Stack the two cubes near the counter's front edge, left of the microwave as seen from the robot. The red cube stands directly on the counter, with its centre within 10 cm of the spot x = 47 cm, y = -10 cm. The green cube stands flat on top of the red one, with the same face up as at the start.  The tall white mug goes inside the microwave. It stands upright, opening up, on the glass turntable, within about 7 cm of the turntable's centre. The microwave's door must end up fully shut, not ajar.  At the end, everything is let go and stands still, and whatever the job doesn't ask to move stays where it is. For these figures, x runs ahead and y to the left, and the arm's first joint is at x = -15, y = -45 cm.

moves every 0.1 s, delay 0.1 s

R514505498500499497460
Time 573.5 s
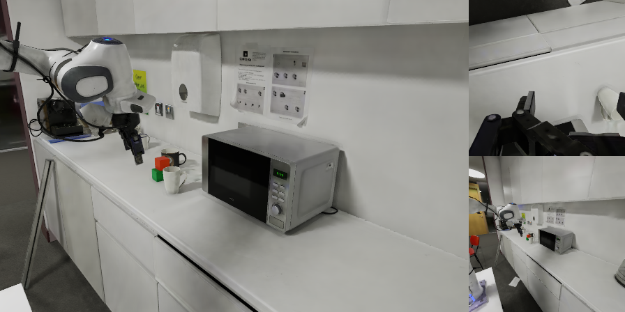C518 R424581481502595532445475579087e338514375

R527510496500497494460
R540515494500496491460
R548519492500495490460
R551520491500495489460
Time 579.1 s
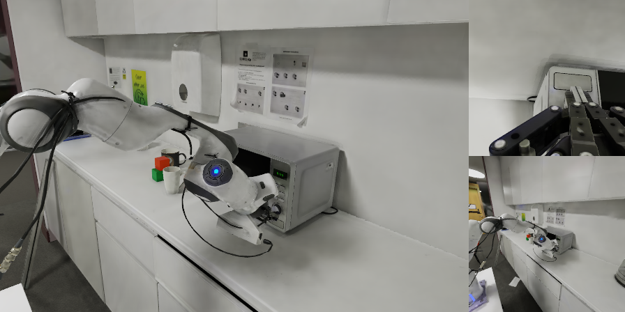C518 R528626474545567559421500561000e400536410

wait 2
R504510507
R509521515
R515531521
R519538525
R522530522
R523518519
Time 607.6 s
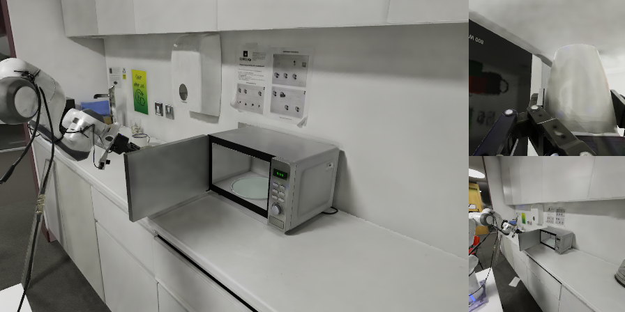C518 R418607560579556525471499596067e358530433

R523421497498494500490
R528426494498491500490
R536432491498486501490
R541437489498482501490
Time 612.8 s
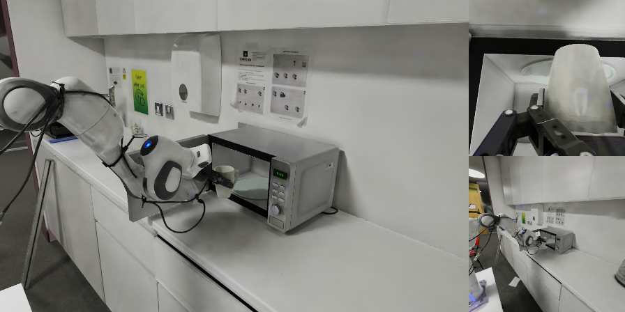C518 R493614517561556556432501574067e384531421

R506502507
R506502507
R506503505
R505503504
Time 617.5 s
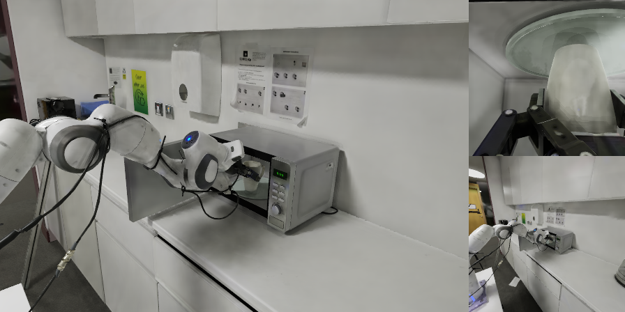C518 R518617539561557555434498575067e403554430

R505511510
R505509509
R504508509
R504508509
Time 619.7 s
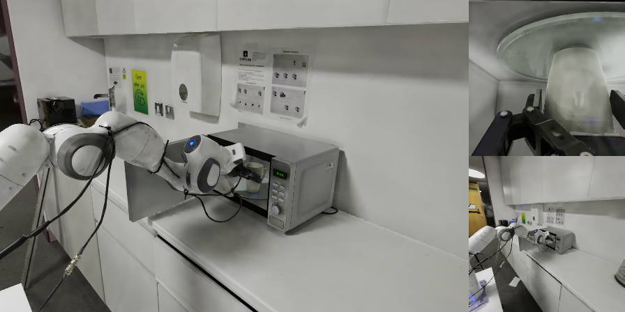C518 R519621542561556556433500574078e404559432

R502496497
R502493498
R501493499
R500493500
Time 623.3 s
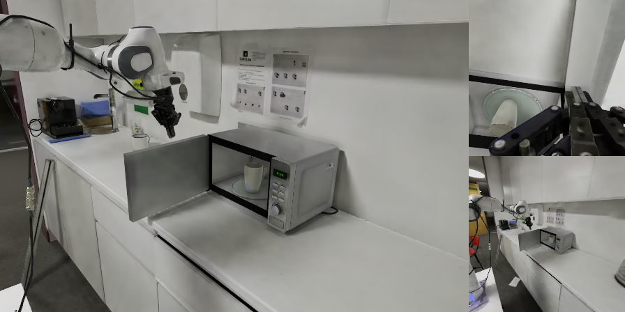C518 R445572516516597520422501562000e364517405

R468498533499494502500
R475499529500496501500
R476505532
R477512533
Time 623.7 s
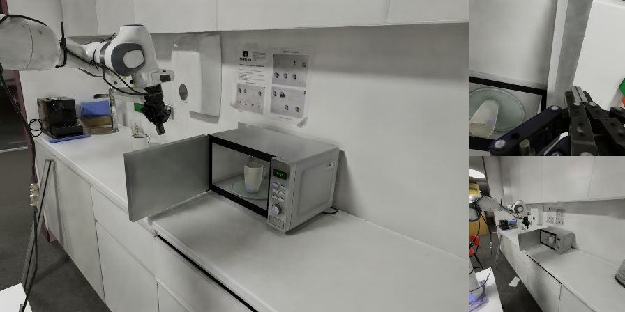C518 R436571521514597520419500558000e363517406

R477515535
R485513531
R495517524
R505519518
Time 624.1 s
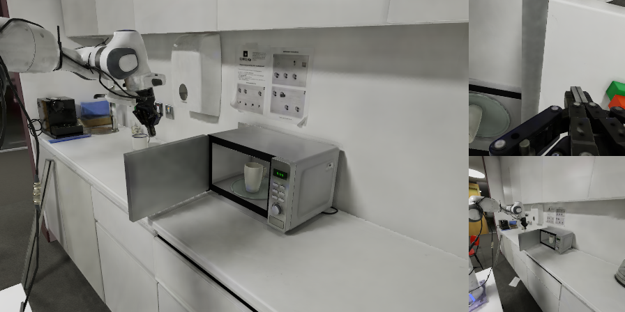C518 R426575528512598518418499558000e363518409

R509522513
R509522511
R507520509
R507516508
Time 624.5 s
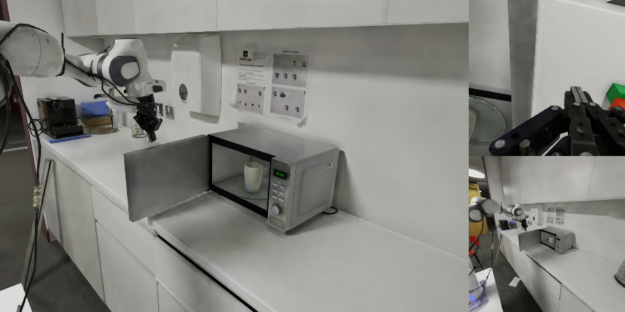C518 R426581530512598518419499558000e364519410

R507513507
R507512507501500497500
R507511507501500497500
R507511508502500497500
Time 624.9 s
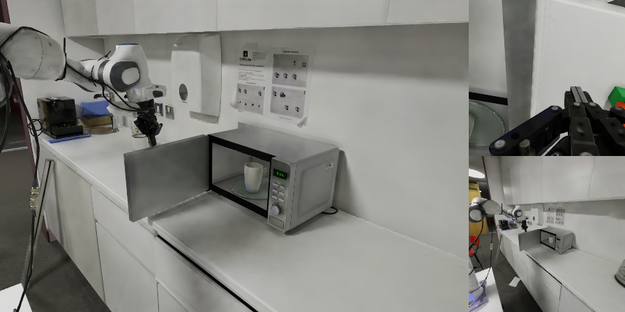C518 R426584530512598518419499558000e364519411

R507509508502499498500
R507507508502499498500
R507504508502499498500
R507503508502499498500
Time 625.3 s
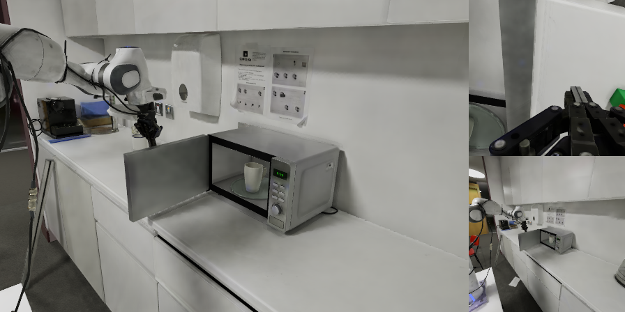C518 R426587530512598518419499558000e364519411

R507502508502499498500
R507502508502499498500
R506502507
R505502505
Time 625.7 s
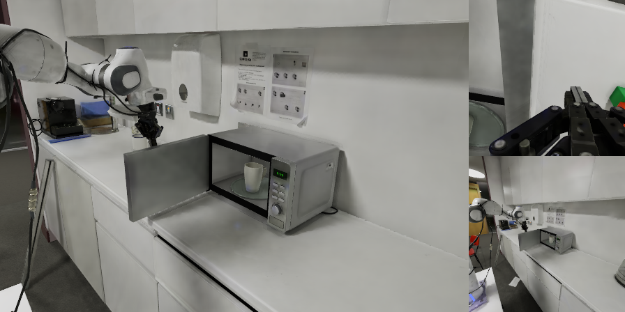C518 R427587531512597519419499558000e364519411

R503501503
R501499502
R500498501
R499498501
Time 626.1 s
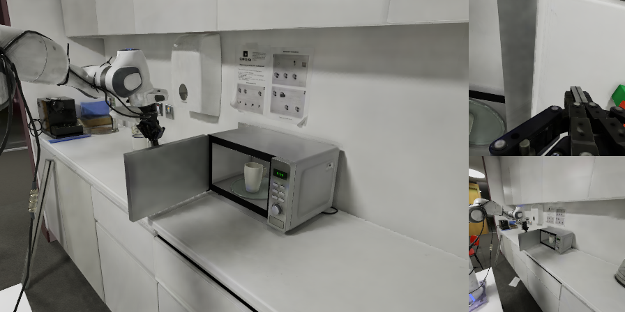C518 R428588532513597520419499558000e365519411

R499498501
R500498500
hold
hold
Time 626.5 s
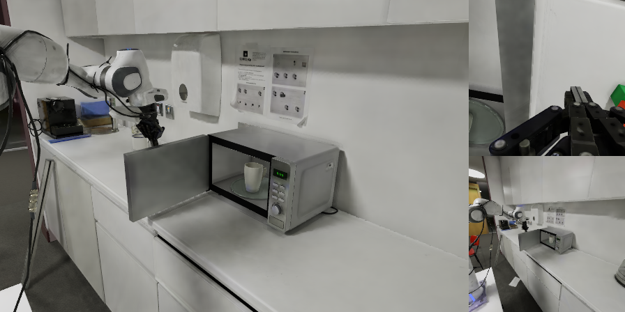C518 R427588532513597520418499558000e365519411

hold
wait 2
R508500489500501499500
R516500479
R524500468501502498500
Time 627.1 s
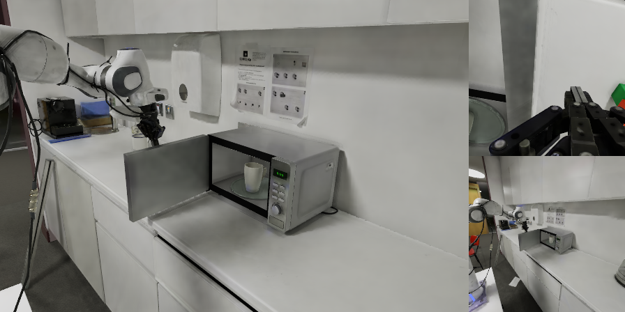C518 R428587532514597520419499558000e365519411

R528500459502503498500
R528501455503504498500
R526501453504505498500
R526501452505506498500
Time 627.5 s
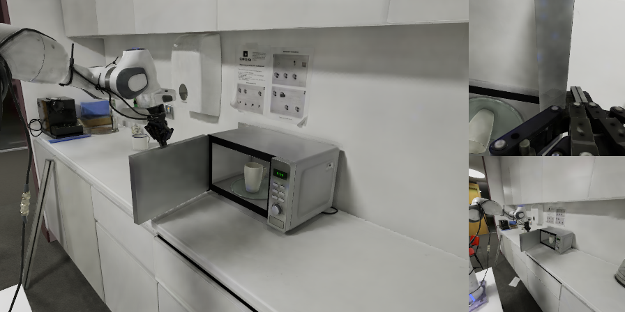C518 R439587523517597520420501561000e365518408

R525501453505506498500
R526502456506507498500
R527502459506507498500
R529502461506507498500
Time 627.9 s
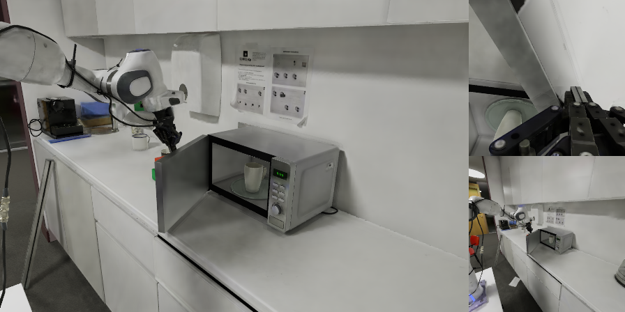C518 R449587511521595522425502566000e362516402

R532502465506507497500
R534502469506508497500
R535502472506508497500
R538502476505507498500
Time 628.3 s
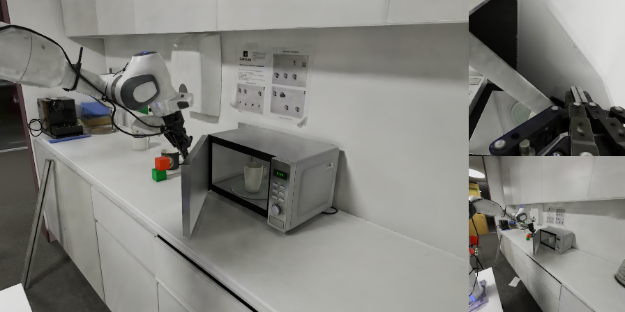C518 R459587503526594524429502571000e362515400

R540502480505507497500
R543503484505506497500
R546504491505506497500
R549504495505505497500
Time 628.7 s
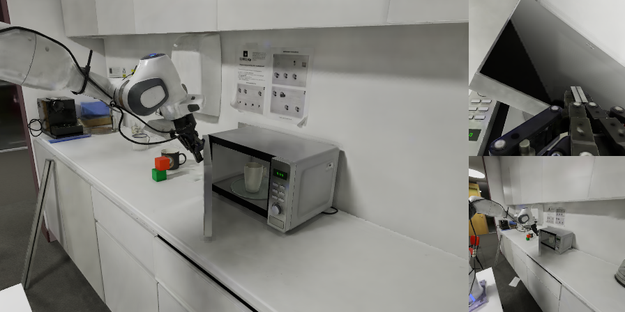C518 R471586496531592525435501576000e364516399

R551502499504505497500
R553502503504504497500
R554501507504504497500
R555501509504503497500
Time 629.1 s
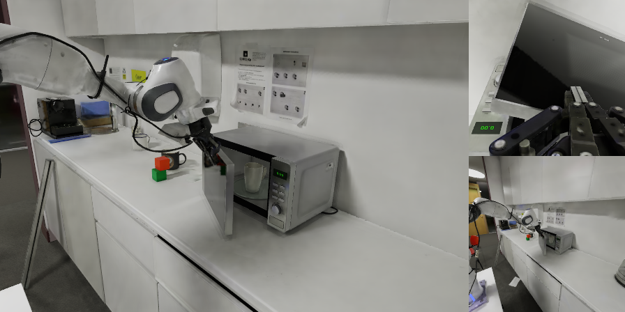C518 R486587493536589526439501580000e371518402

R555501514504502497500
R555501518504502498500
R546501519503501498500
R544501524
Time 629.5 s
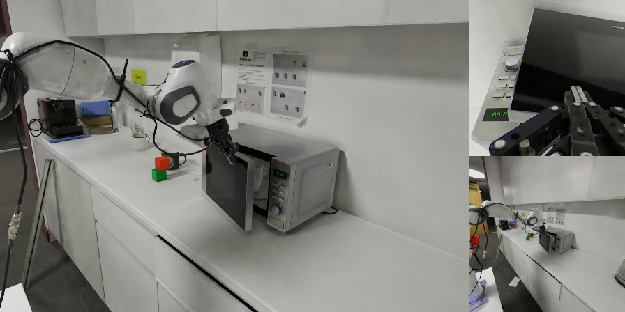C518 R499587495540588527442501581000e378522406

R543501527
R536501526
R529501522
R521501518
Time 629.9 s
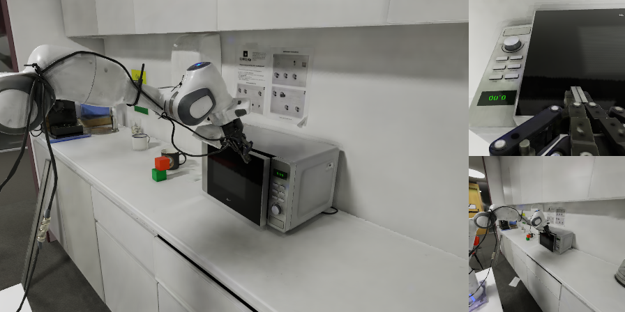C518 R511588501541587528442501582000e388528412

R520499518
R519500518
R519500518503500499500
R518500518503500498500
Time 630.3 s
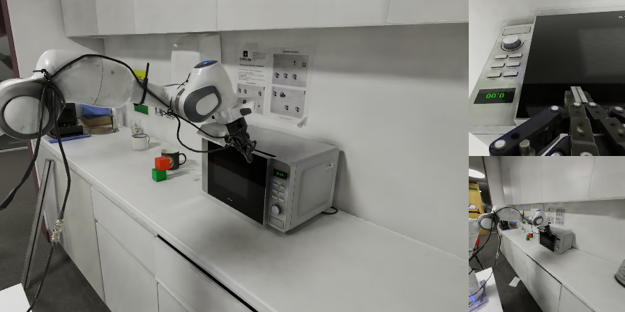C518 R512588502539588526442501582000e390531414

R517500517503500498500
R516500516503500498500
R515500515
R514499515
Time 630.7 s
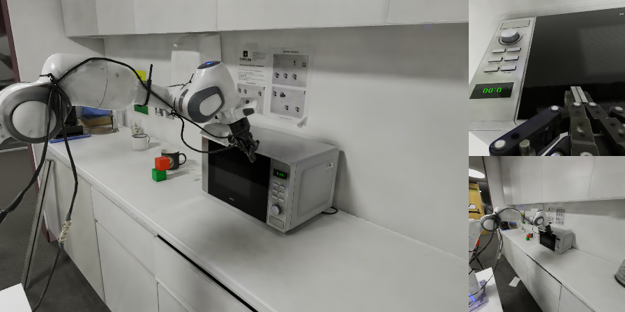C518 R515588504539588527442501582000e393533416

R515499516503500499500
R515499516503500498500
R515499516503500498500
R515499516504500497500
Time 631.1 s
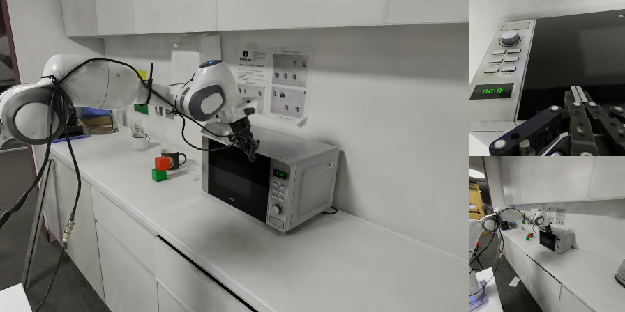C518 R515588504538589526442501582000e393534416

R515499516504500497500
R508498509504500497500
R500498502504500497500
R489495491504500497500
R479492481504500497500
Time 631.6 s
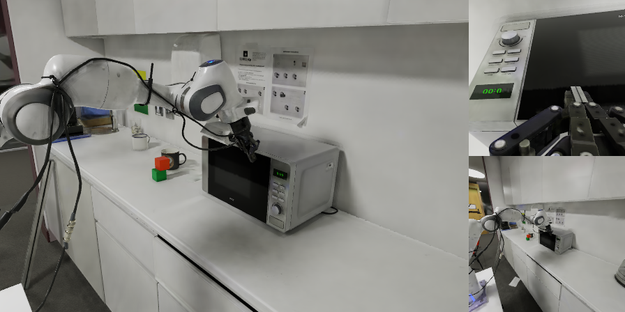C518 R515588504538589526442501582000e394534416

R475491478503500498500
R463482468502500500540
R455473461502500500540
R449464456502500501540
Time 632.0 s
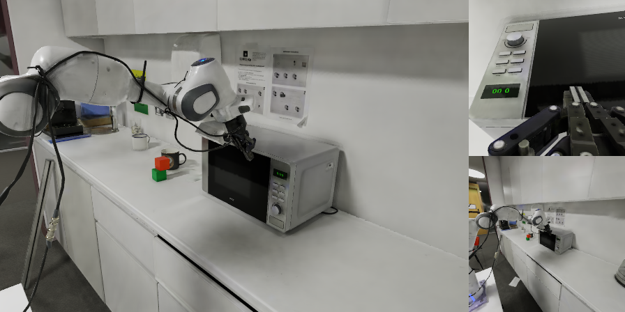C518 R511584499541587528443501582007e387528412

R446459453501500501540
R456471463501499501540
R466487474501499502540
R477501484500499503540
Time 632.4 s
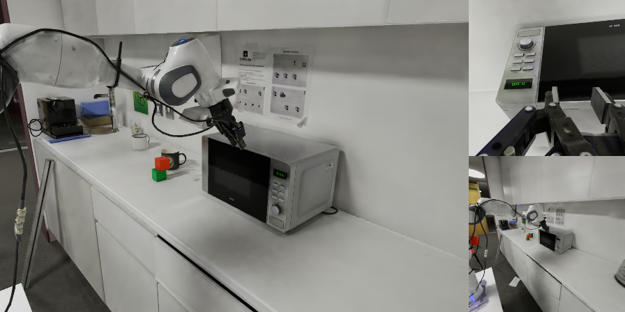C518 R502572491543586528443502582040e377520404

R485510490500500503538
R490510493500500503529
R492508494501500503520
R493503495501500502510
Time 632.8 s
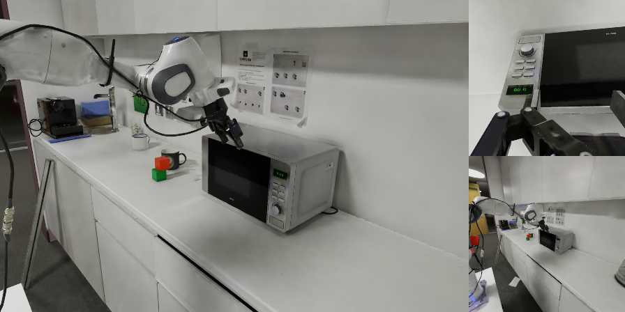C518 R498572488542587528442501582081e373518401

R494499497
R495497499
R496498501
R498499502
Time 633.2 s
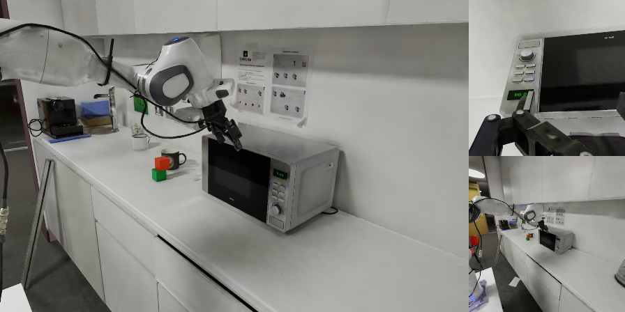C518 R497573486540587529442500582087e372518401

hold
R502501501
R502501501
R502501501
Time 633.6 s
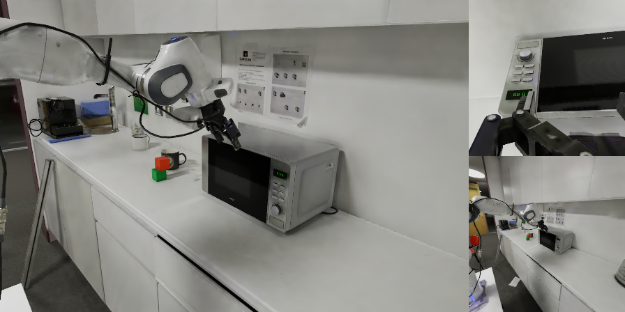C518 R496572486540587529442500582087e371518400

R502501501
R502501502
R502501502
R502501502
R502500501
R502500501
R502499501
R502499501
R502499501
R502499501
R493502512
R484506522501499499500
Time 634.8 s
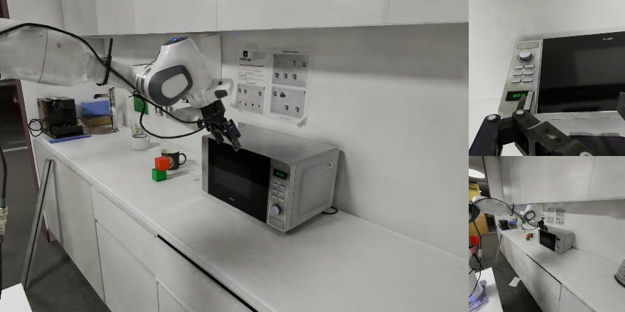C518 R496573487540587529442500582087e371518401

R475509532
R470512537
R468514536
R476512525
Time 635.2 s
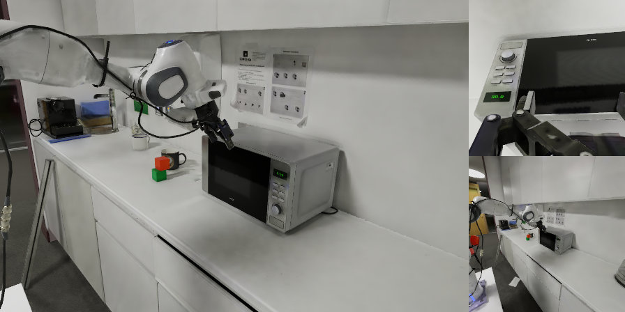C518 R491574494539587531440499580087e371518402

R476511523500501498500
R476511524500501497500
R472513528501501497500
R476511523
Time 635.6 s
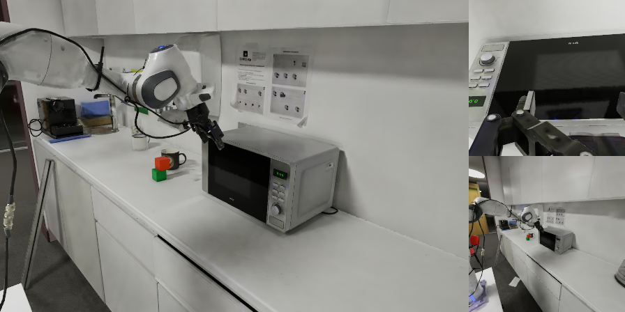C518 R482578505539587531439499579087e370518404

R475512524
R475512525
R472513529
R476511524
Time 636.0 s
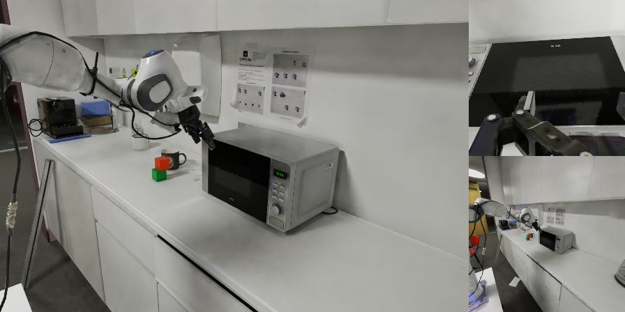C518 R476580512539586532439499579087e369518405

R475511525501501498500
R475511526
R473512530501501497500
R477510525
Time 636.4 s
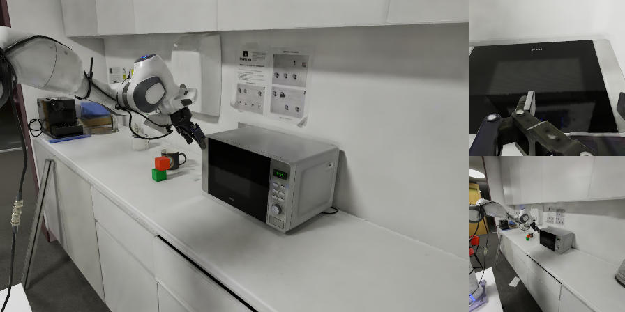C518 R468583521539586532438499579087e369519408

R476511527
R476510528501501498500
R474511532
R479508527502501498500
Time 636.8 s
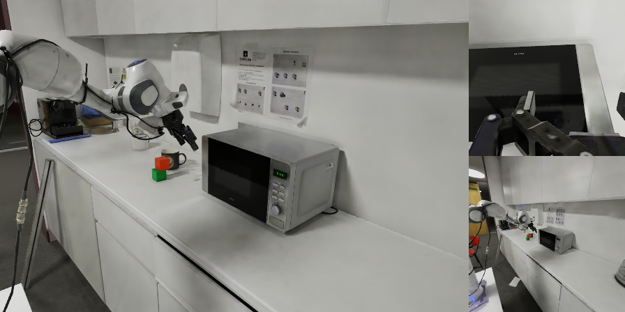C518 R459588530540586532438500578087e369520411

R479507530502500498500
R479508532502500498500
R476509536502501497500
R480507530502501498500
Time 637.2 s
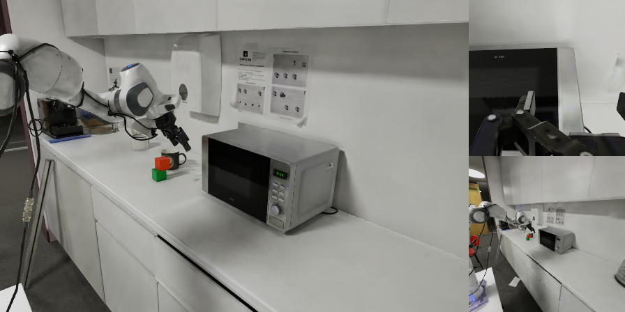C518 R451591539540585533437500578087e369521415

R479508532
R478508533
R476508536502501498500
R480507530
